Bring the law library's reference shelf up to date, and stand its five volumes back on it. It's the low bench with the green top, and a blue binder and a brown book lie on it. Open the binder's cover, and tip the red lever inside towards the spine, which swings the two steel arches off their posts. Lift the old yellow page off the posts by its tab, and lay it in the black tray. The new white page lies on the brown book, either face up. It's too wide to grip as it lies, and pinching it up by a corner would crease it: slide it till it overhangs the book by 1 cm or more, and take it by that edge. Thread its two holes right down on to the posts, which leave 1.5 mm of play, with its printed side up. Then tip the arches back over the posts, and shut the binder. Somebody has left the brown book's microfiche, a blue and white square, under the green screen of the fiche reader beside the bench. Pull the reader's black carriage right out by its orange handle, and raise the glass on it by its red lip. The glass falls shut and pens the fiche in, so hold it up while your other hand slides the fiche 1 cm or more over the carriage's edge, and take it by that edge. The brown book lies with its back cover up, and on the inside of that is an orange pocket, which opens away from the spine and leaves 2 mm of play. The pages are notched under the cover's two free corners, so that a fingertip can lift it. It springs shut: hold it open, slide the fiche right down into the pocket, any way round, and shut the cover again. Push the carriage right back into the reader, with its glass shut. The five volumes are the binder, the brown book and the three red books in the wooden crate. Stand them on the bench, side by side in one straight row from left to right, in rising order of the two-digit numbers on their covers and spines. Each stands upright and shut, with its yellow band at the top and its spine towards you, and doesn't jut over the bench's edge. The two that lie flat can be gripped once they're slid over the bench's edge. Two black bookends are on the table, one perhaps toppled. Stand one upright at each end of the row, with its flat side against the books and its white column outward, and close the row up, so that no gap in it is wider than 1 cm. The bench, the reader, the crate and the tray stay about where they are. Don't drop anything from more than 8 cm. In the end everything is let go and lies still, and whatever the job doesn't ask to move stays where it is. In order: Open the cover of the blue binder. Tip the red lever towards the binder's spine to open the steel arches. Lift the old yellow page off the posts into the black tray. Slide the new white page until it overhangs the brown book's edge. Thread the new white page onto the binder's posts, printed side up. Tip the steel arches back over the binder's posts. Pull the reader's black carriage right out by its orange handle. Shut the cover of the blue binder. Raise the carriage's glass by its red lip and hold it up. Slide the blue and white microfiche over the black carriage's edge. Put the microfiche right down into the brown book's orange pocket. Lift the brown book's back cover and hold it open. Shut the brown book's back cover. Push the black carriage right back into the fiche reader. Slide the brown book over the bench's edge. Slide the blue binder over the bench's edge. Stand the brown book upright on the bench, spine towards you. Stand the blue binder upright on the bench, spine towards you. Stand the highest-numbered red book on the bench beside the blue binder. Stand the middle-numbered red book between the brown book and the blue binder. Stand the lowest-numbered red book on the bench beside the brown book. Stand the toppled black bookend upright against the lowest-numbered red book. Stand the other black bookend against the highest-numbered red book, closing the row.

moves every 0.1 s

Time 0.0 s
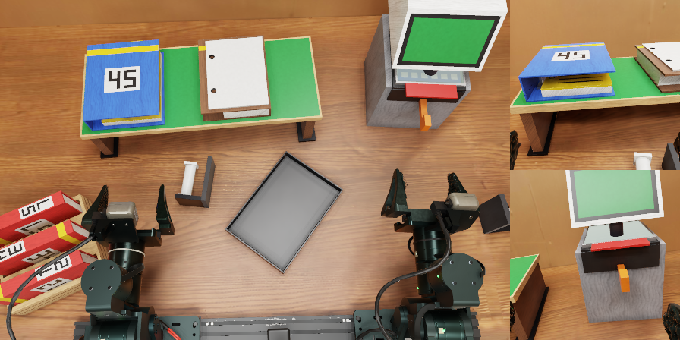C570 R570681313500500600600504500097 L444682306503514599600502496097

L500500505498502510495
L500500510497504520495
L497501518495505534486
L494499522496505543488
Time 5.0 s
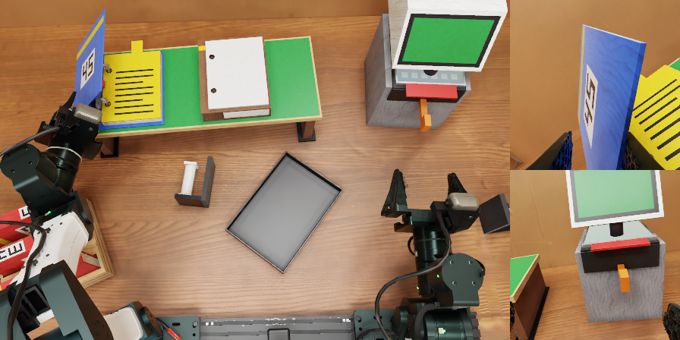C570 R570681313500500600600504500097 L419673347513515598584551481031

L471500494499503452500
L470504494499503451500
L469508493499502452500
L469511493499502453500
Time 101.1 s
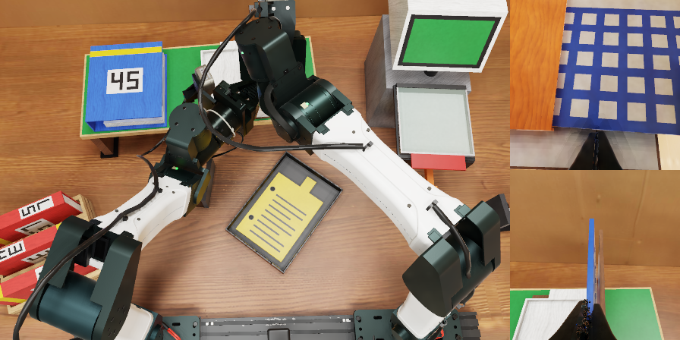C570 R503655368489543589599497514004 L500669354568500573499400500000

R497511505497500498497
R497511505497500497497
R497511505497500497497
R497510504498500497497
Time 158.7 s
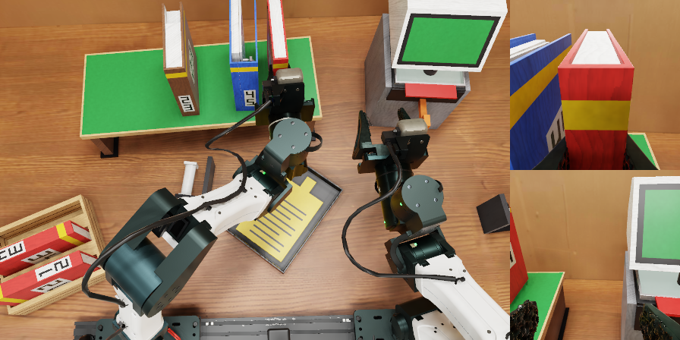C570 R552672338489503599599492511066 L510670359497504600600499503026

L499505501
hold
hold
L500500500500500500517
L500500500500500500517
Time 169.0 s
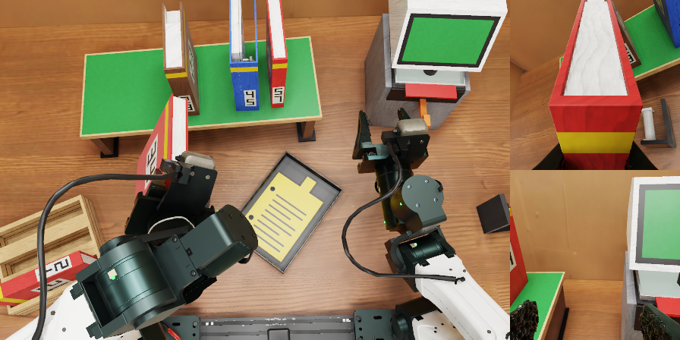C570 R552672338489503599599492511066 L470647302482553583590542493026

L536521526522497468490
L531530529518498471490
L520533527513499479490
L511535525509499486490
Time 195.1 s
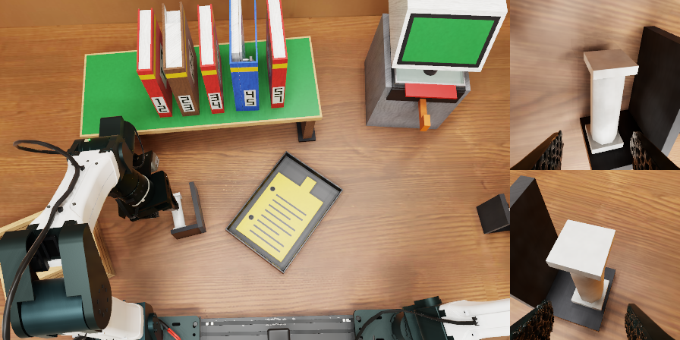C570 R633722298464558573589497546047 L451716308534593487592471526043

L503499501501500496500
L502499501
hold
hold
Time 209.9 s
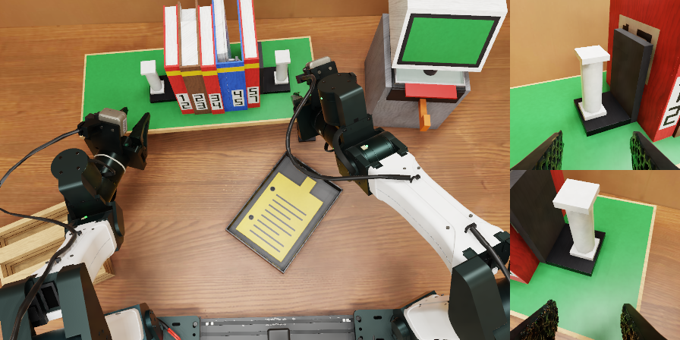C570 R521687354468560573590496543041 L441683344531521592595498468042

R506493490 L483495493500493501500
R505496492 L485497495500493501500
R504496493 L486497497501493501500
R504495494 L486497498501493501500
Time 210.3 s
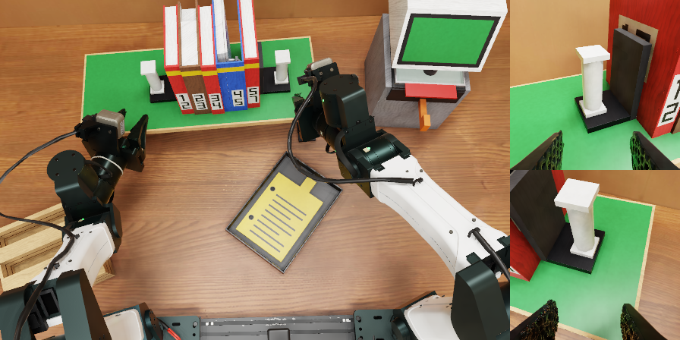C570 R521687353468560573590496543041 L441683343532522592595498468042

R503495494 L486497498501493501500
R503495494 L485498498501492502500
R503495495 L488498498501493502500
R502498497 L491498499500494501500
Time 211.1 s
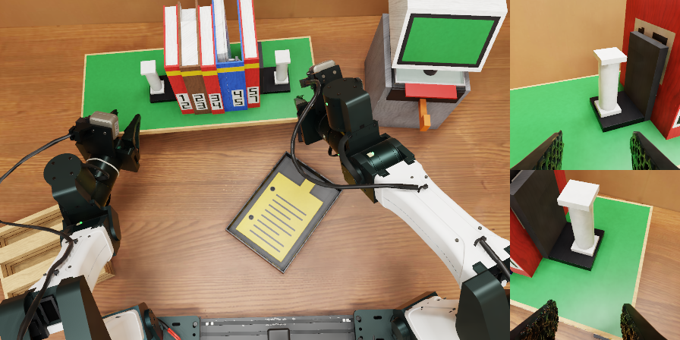C570 R522686351467559574590496543041 L438682343526521594596500474042

hold
hold
hold
hold
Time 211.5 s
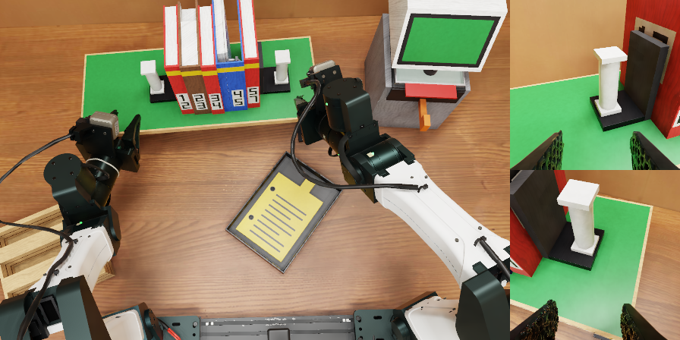C570 R522686351467559574590496543041 L438682343526522594597500474042

hold
hold
hold
hold
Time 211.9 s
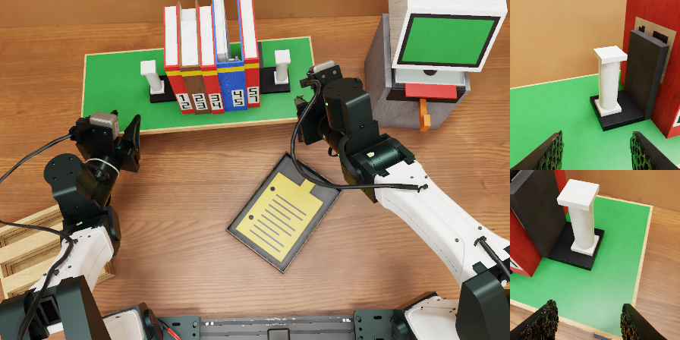C570 R522686351467559574590496543041 L438682343526522594597500474042

hold
hold
hold
hold
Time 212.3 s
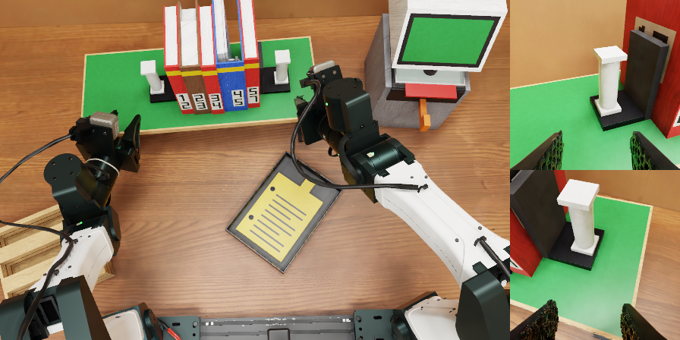C570 R522686351467559574590496543041 L438682343526522594597500474042

done
